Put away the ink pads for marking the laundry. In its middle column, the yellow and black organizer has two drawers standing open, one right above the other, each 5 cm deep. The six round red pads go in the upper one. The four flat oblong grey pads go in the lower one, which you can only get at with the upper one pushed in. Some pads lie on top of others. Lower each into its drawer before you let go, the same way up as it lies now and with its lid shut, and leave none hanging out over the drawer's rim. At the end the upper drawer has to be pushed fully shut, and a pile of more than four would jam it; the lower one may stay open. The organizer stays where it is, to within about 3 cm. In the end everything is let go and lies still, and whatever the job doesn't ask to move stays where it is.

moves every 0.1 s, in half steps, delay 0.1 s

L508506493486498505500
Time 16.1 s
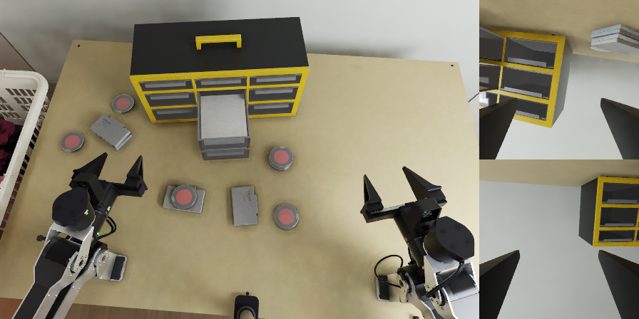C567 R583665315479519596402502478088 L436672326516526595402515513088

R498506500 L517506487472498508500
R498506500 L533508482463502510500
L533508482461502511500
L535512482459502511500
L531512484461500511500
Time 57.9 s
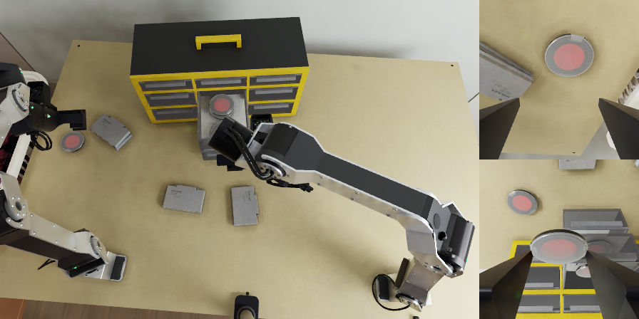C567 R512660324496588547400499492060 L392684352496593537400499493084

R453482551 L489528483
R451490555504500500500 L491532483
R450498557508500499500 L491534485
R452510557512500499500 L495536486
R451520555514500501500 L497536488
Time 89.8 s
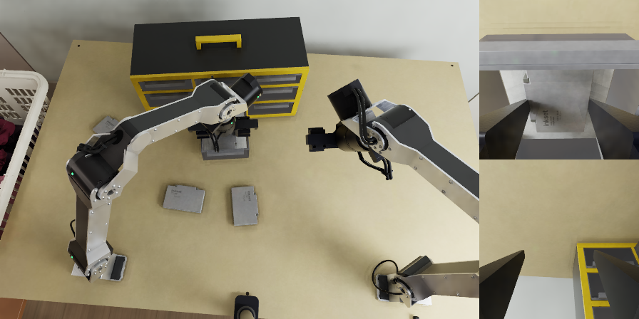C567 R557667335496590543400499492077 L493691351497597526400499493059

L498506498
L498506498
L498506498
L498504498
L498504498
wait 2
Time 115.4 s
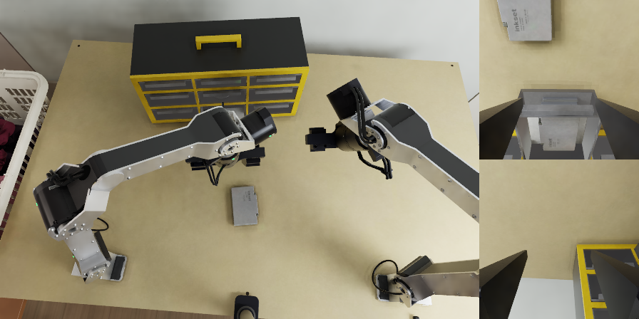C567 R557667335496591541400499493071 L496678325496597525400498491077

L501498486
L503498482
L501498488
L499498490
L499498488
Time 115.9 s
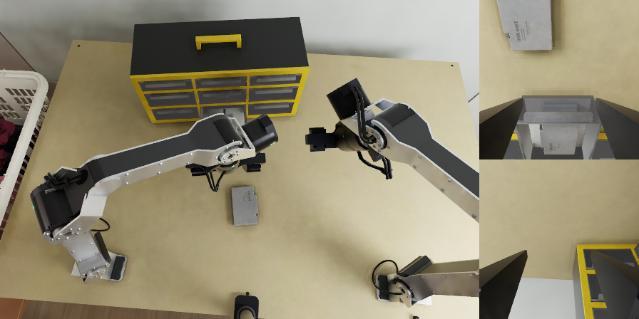C567 R557667335496591541400499493071 L496678322496597525400498491077

L501498488
L501498492
L500498496
hold
hold
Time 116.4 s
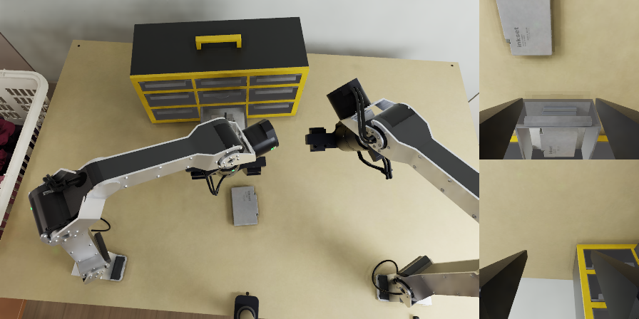C567 R557667335496591541400499493071 L496678320496597525400498491077

hold
hold
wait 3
L505506492500498500507
L511514483500498500507
L520526469500502500505
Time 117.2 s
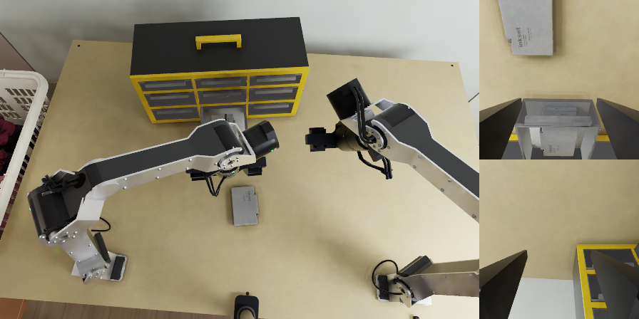C567 R557667335496591541400499493071 L497678319497597525401499490081

L525534460
L527542454
L527546454
L525548458
L522548465
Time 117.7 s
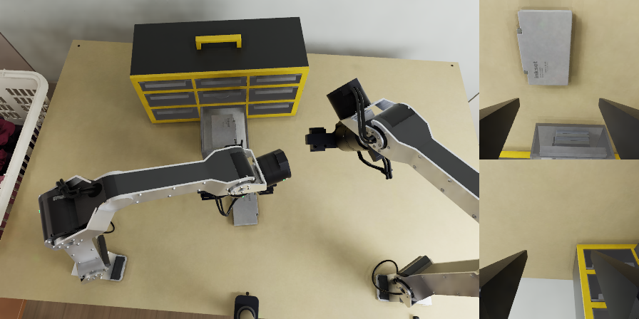C567 R557667335496591541400499493071 L503685310498596526401501490084

L512538475
L507536484
L505532490
L503532490
L501528492
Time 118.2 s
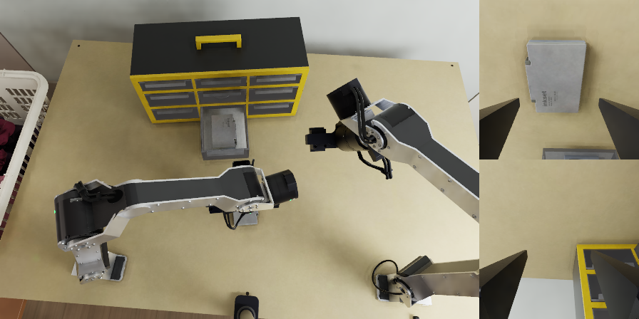C567 R557667335496591541400499493071 L507692305498597526400501490084

L500518496
L498516498
L500518500
L498522498
L498522498
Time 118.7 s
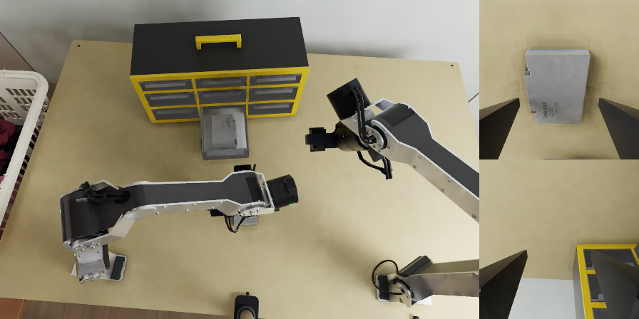C567 R557667335496591541400499493071 L507696305498597526400500491084

L496518498
L498512500
L498508500
L500506500
L498506500
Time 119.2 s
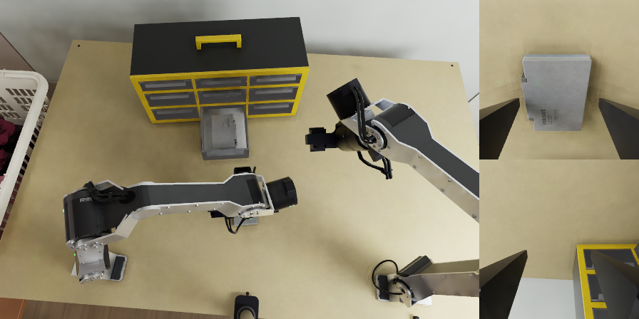C567 R557667335496591541400499493071 L507698305497597526400500491084

L498504500
L498504500
hold
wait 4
L500500500500500500468
L500502500500500500468
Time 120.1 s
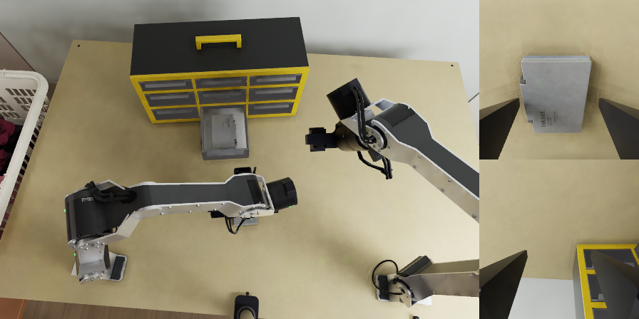C567 R557667335496591541400499493071 L507698305497597526400499491078

L500502500500500500480
L500502500500500500494
L500488500500500500494
L500474500500500500494
L502450502500500500504
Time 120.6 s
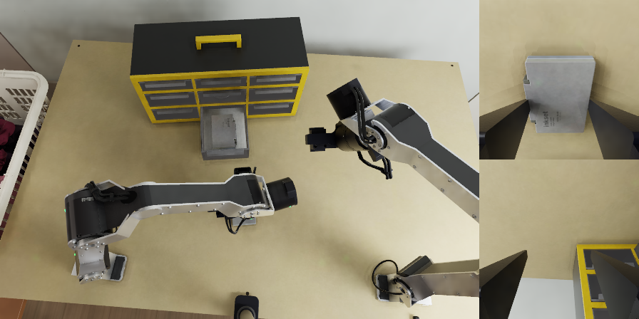C567 R557667335496591541400499493071 L506698304496597526400499491059

L506430506
L509422513502500494500
L505428520502500494500
L502442524
L500454524
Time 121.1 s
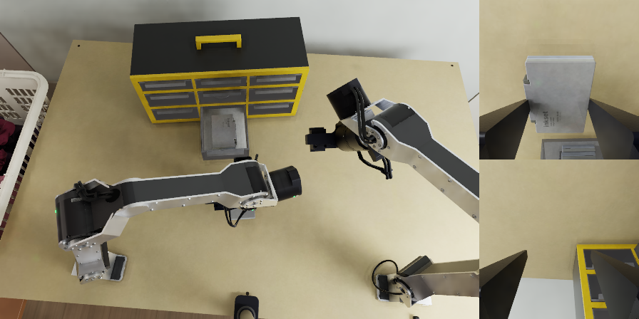C567 R557667335496591541400499493071 L506686306495597525400497491059

L501470516
L503482508
L504490502
L502490502
L504490502
L502492502
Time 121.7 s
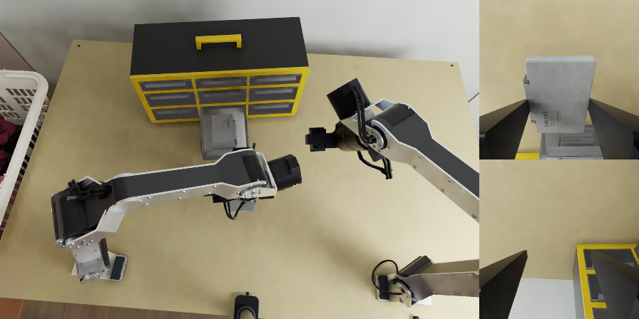C567 R557667335496591541400499493071 L505682309496597526400498490059

L502496500
hold
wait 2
L497492512
L494482526
L487478547
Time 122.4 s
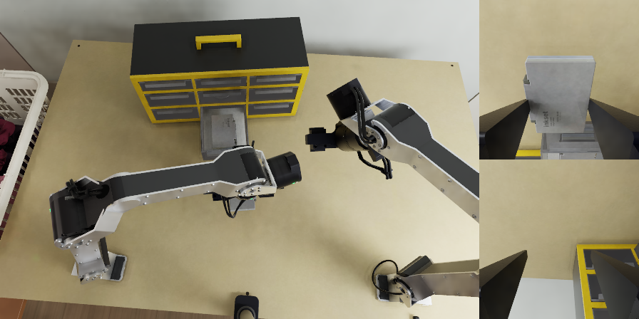C567 R557667335496591541400499493071 L505681310496597526400498491059

L484478559
L480480569
L479484572500500498500
L479490574
L479496574
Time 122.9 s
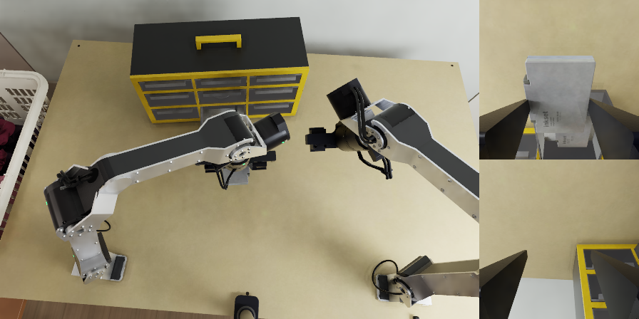C567 R557667335496591541400499493071 L501675325498596526400499493059

L481498573
L481500573
L479506572
L480512565
L487514547
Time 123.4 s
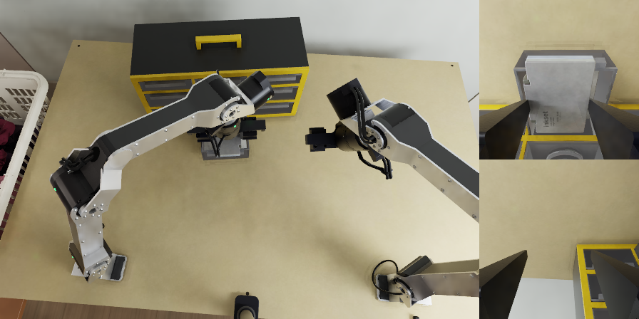C567 R557667335496591541400499493071 L496673341498596527400500493059

L492520535
L494524526
L495528522
L495526520
L497520512
